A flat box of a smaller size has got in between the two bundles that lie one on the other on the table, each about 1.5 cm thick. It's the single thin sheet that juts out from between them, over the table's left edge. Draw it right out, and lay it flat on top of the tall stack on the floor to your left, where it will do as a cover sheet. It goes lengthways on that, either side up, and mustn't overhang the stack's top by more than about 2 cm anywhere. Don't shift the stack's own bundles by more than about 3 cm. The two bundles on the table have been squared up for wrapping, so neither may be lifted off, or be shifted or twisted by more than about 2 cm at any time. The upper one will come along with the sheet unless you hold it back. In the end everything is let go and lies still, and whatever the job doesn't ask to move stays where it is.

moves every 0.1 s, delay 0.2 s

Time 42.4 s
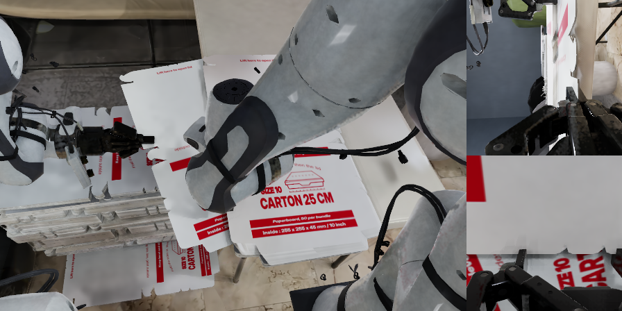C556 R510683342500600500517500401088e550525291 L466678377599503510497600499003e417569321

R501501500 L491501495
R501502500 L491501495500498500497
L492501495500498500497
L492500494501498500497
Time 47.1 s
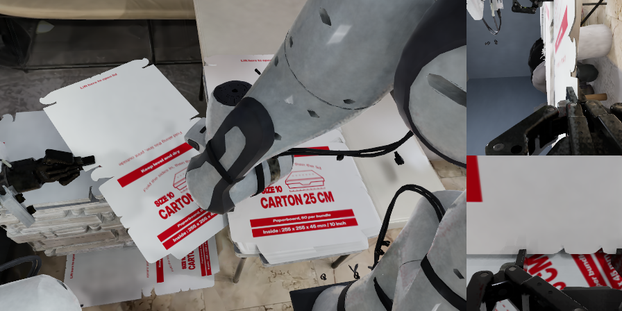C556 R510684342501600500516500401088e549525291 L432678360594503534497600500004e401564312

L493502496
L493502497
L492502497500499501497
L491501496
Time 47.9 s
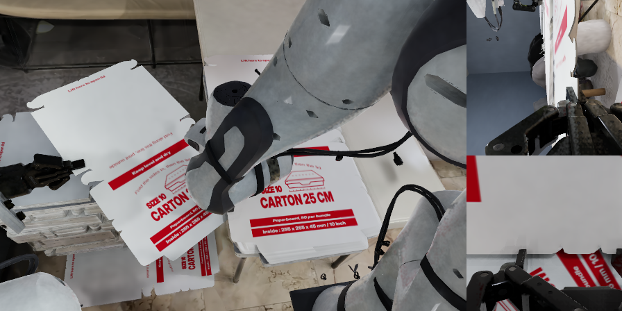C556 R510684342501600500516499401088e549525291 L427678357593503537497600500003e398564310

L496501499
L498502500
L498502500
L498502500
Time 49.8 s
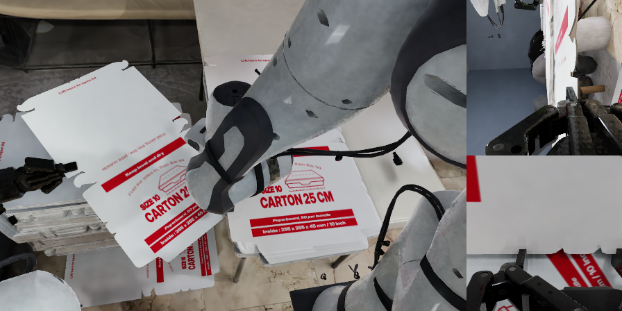C556 R510684342501600500516499401088e549525292 L423678355592502539498600499003e396564309

L500500500
L503500502
L503501500
L503501499
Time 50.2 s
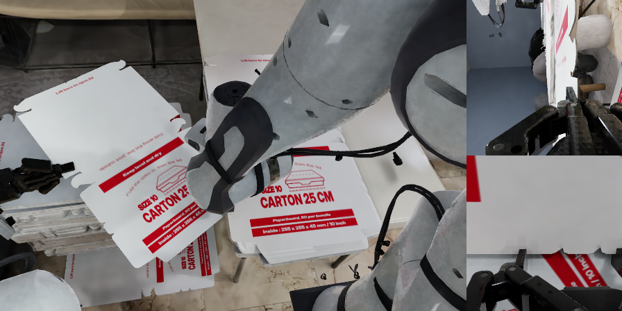C556 R510684342501600500516499401088e549525292 L422677355592502540498600500003e396564308

L503501499
L500502498
L498503496499500501497
L495502495
L492502494
R499500500 L489501495500499501497
L487500495
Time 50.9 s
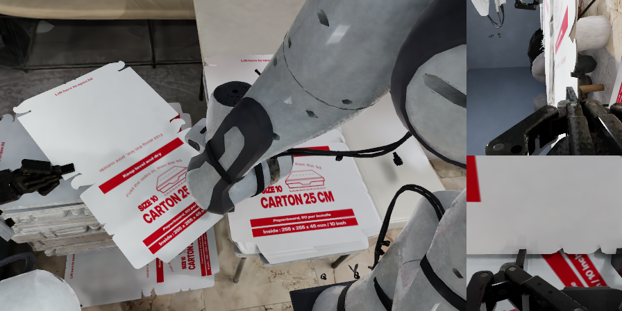C556 R510684342501600499516499401088e549525292 L422678354592503540497600499003e395564308

L486500495500498501497
L487500496
L486500496501498501497
R501501500 L486500496
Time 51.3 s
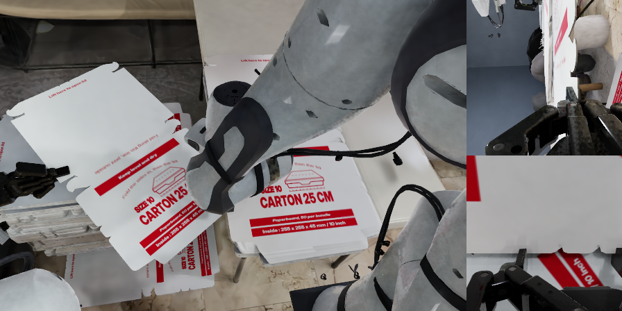C556 R510684342501600500516500401088e549525292 L419678352591503541497600499003e394564307

L486500495500498500497
L486501496
L486501496500498501497
R500501500 L486501496
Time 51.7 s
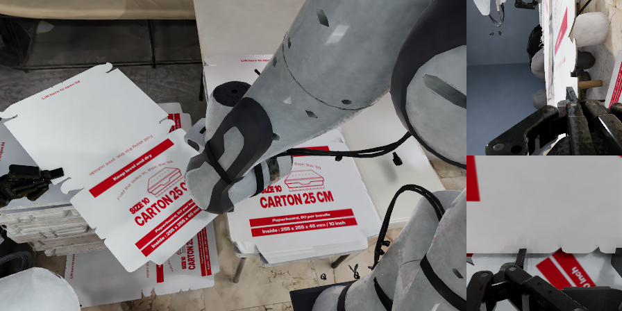C556 R510684342501600500516499401088e549525292 L416678350591503542497600499003e393564306

R500501500 L486501496
L486500496500498500497
L485500496
L485501495
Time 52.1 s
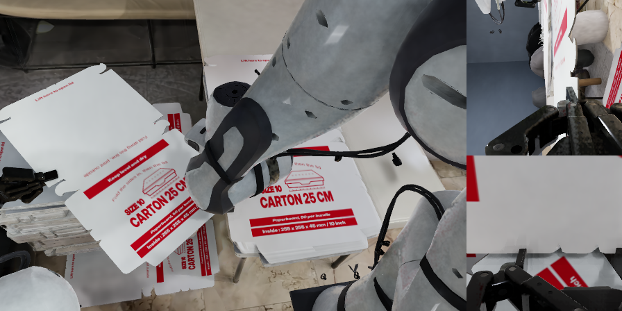C556 R510684342501600500516499401088e549525292 L413678349590504543497600499003e392565305

L485501496501498501497
R500501500 L486501496
L485501496
L500500500500500500497
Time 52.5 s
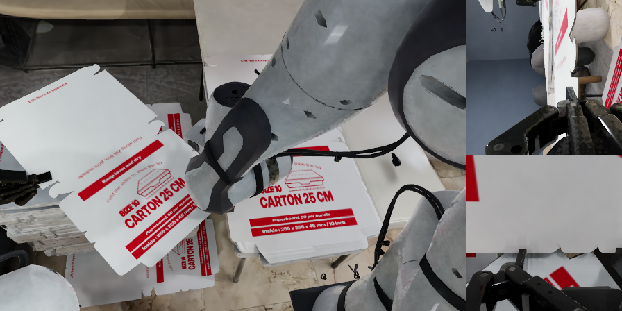C556 R510684342501600500516499401088e549525292 L410678347589503545497600499003e390565304

hold
L502500501
L502501500
L502501500
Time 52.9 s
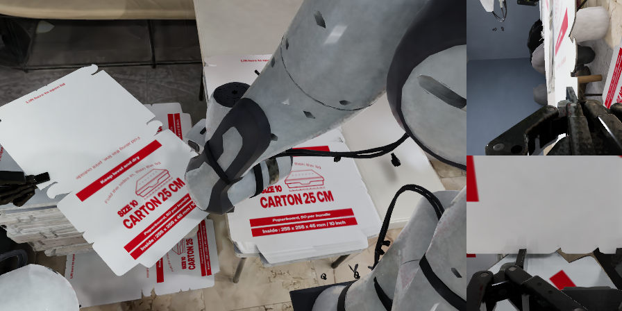C556 R510685342501600500516499401088e548526292 L410678347589503545497600499003e390565304

L502501500
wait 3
L499501499
L497501498
L495501498
L493501497
L490500496
L487500496500499500497
L485499496
L484500496
L484499496
L484500497500498500497
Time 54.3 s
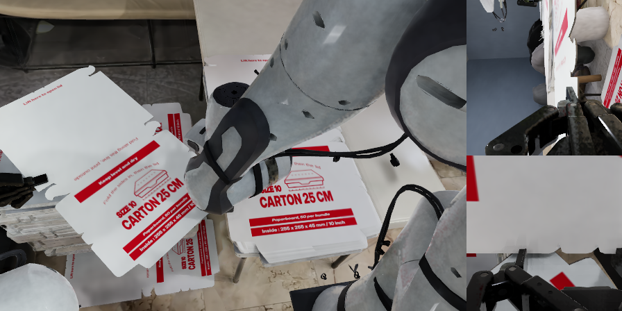C556 R510685342500600500516500401088e548526292 L408678346589503545497600499003e389565303

L483499496
L483499496
L490498497
L492499497
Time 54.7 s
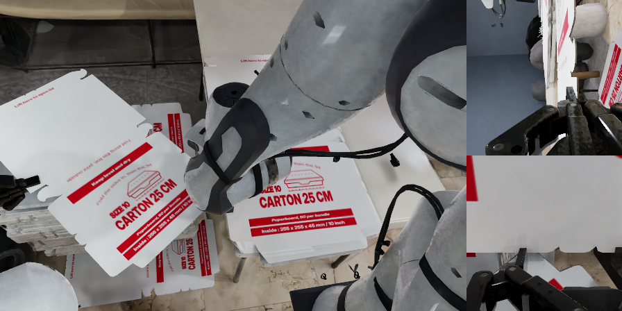C556 R510685342501600500516499401088e548526292 L404678345588504547497600498004e387566302

L489499496
L487499495501499500497
L487499495
L489499495
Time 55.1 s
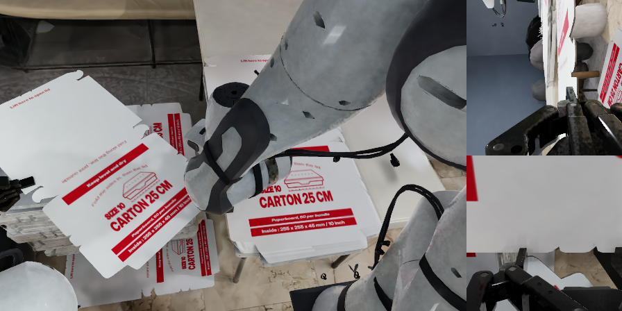C556 R510685342501600500516499401088e548526292 L401678344588504547497600499004e386567301

L491498496
L491498497
L490499496500499499497
L489499495
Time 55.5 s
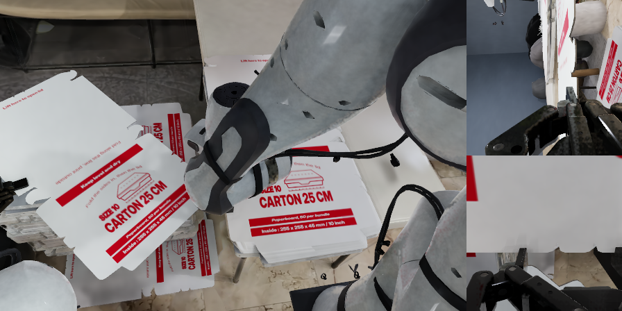C556 R510685342500600500516499401088e548526292 L398678343588504548496600499004e385567300

L491499496
L494498498
L497499499
L497499499
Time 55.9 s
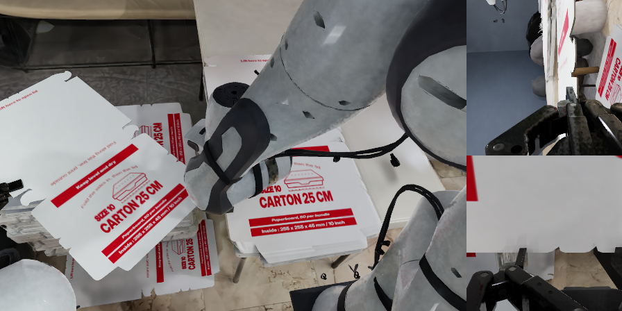C556 R510685342500600500516499401088e548526292 L396678342587503549497600499004e384568299

L497499499
L497499499
L498499499
hold
hold
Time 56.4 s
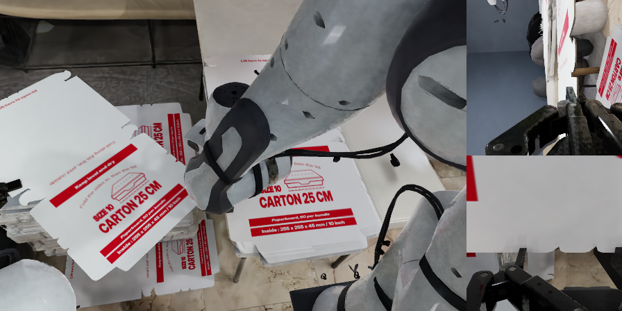C556 R510685342500600500516499401088e548526292 L395678342587503549497600499004e383568299

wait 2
R500499500 L500503503500497500497
R499499500 L500505506499494500497
R498493500 L499510512498489500497
R496487499 L500512516498487501497
R496477499 L499513518498486501497
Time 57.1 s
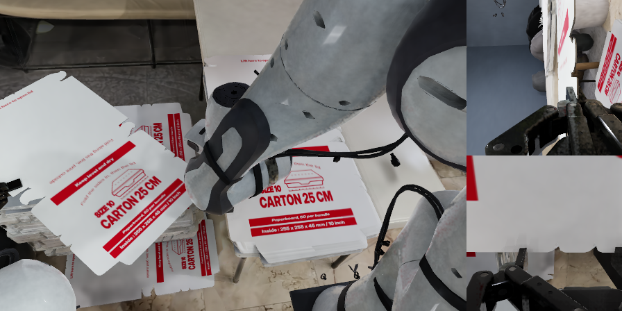C556 R510684342501600500517499401088e549525291 L395679343585503553498600498004e383568299

R497472499 L500512517498486501497
R505468500 L499512517498486501497
R512467502 L500512516498486501497
R509479501 L501507510499492501497
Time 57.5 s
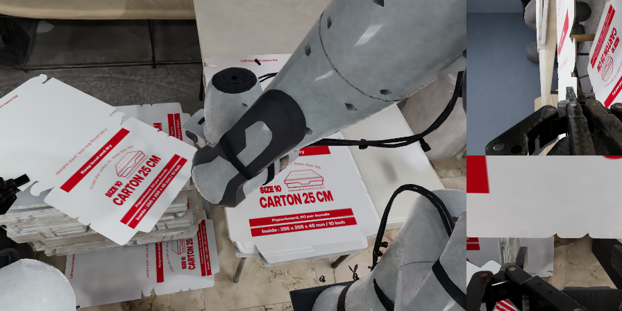C556 R510675342501600499517499401088e558522288 L394684350573505568498600495004e383568300

R511480502 L503508509499492501497
R513478502 L502510512498490501497
R514476503 L503510511498490501497
R516474503 L506511511498491501497
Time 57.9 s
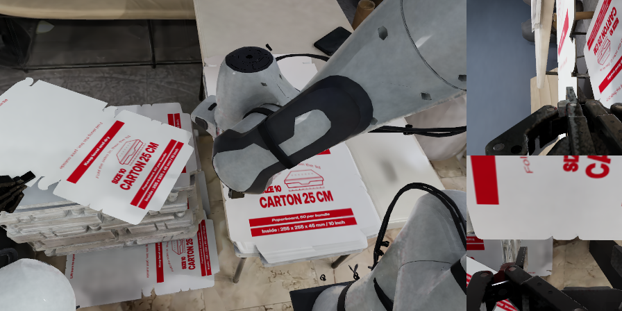C556 R515666343501600499517499401088e572519283 L394688354563507578498600492004e384568300

R516476503 L504513513498490500497
R513478504 L506512511498491500497
R515475503 L510514510498492501497
R515475503 L507515512498490501497
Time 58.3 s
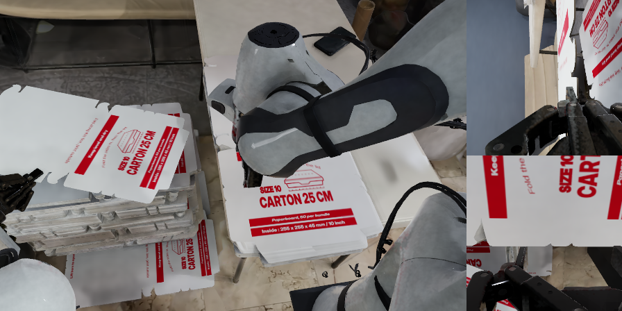C556 R522656344501600499517499401088e586519276 L396693359551509585499599490004e384569301

R514477503 L509514511498491501497
R506487501 L513517512498490501497
L510519514497488501497
R496501502 L515524517496486500497
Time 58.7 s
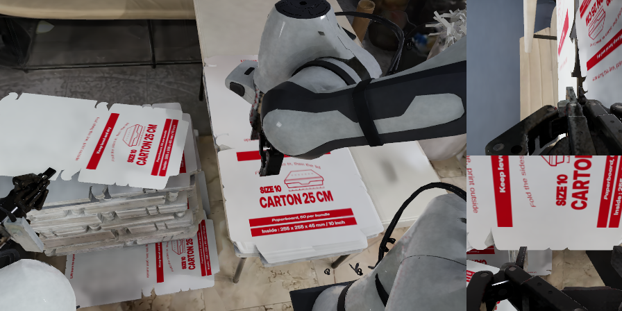C556 R528647345500600499516499401088e597521269 L400698364541511591500599488004e385572303

R497499502 L517526517496487500497
R498499501 L510527512497490501497
L507528507497494501497
L502528502498498500497
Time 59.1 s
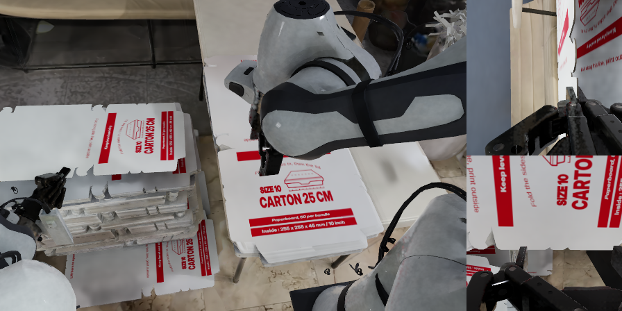C556 R528647345500600500517500401088e596521269 L405708370524515596503599484004e386578307

L500524501
L500515500
L501509499497500500528
L501508499495500500528
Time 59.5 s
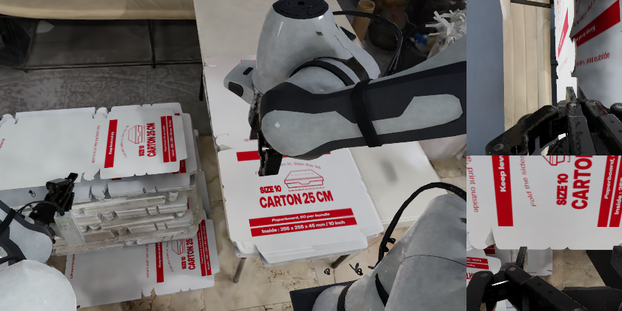C556 R527647345501600500516499401088e596521269 L406718371520517597503598482004e385586309

L501511499488500499526
L502512499483500497516
L502510500482500497506
L502507500485500498500
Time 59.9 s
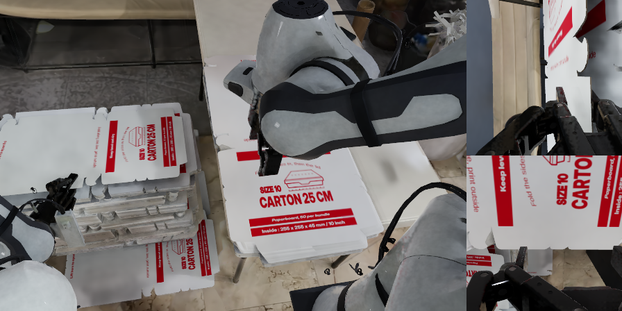C556 R527647345501600500516499401088e596521269 L406722371520526594505596472029e387585310

L502509498488500498500
L501509497488500498500
L501508498487500498500
L501508499487500499500
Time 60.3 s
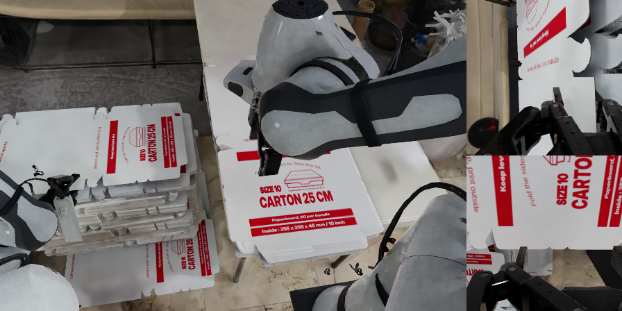C556 R527647345501600500516499401088e596521269 L406725371522543588508589454032e392577312

L502505499493500500500
L501502499
L500502496
L500501496
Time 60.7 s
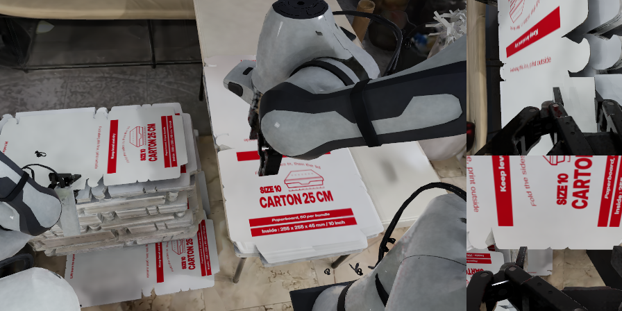C556 R527647345501600500516499401088e596521269 L406727372522553582509582444032e396574313

L501501497
L502501498
hold
hold
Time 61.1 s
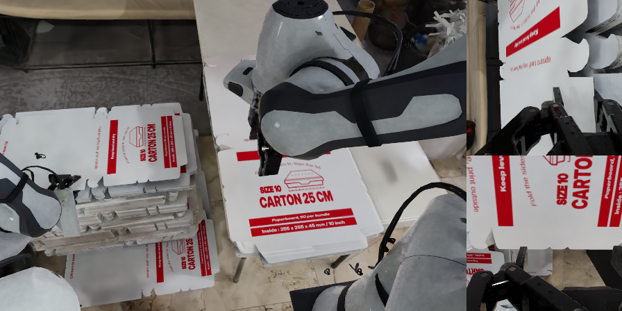C556 R527647345501600500516499401088e596521269 L406727371522553582509582444032e396574313

hold
hold
L501500495
L501500491
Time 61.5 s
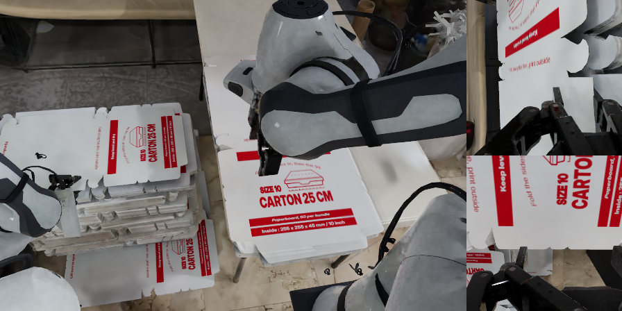C556 R527647345501600500516499401088e596521269 L406727371522554582509582444032e396574313

L502500484
L502499480
L503498477
L503497478
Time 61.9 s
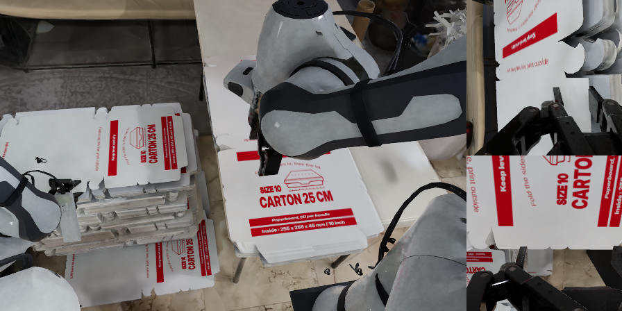C556 R527647345501600500516499401088e596521269 L407727366522554581509582443032e395573313

L503485478
L504472477
L504459478
L503455479
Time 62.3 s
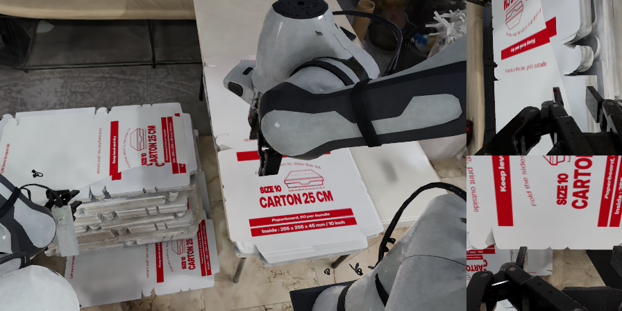C556 R527647345501600500516499401088e596521269 L409724357522554581509582443032e394570310

L502474488
L501493496
L500506501
L500504501
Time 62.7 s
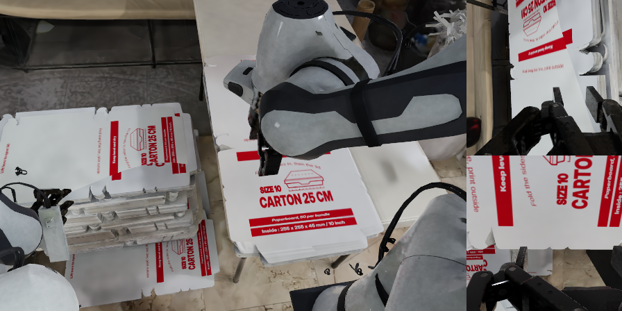C556 R527647345501600500516499401088e596521269 L410710351522554582509582444032e397556303

hold
hold
hold
hold
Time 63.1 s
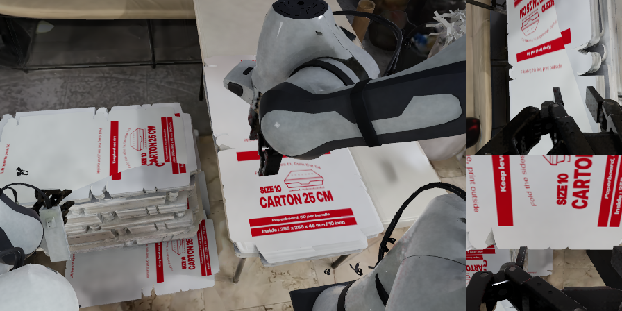C556 R527647345501600500516499401088e596521269 L410711351522554581509582444032e396557304

hold
hold
hold
hold
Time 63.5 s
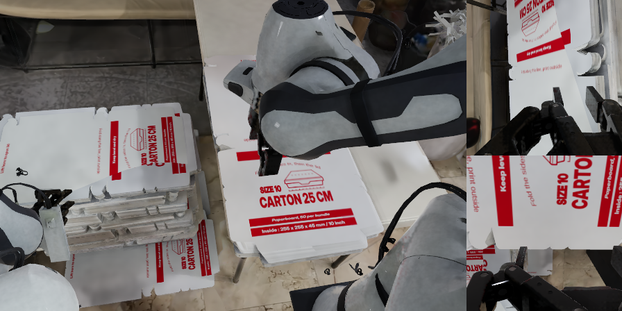C556 R527647345501600500516499401088e596521269 L410711351522554581509582444032e396557304

hold
hold
hold
hold
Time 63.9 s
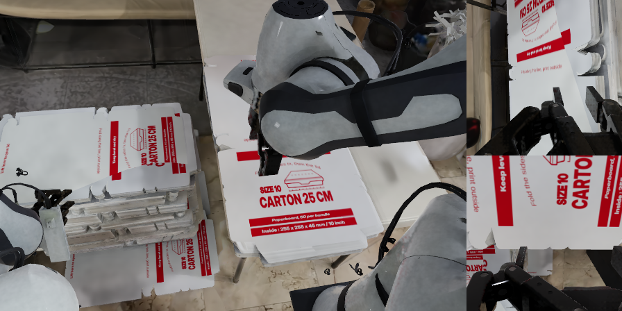C556 R527647345501600500516499401088e596521269 L410711351522554582509582444032e396557304

hold
hold
hold
hold
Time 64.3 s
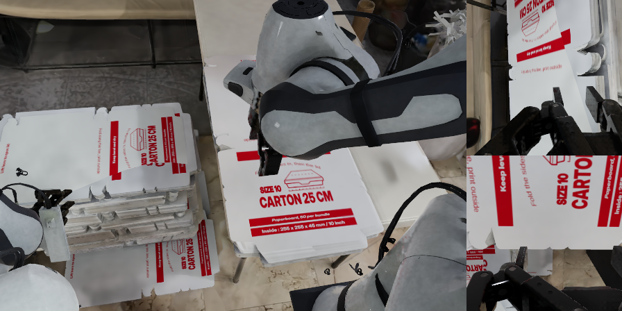C556 R527647345501600500516499401088e596521269 L410711351522554582509582444032e396557304

done
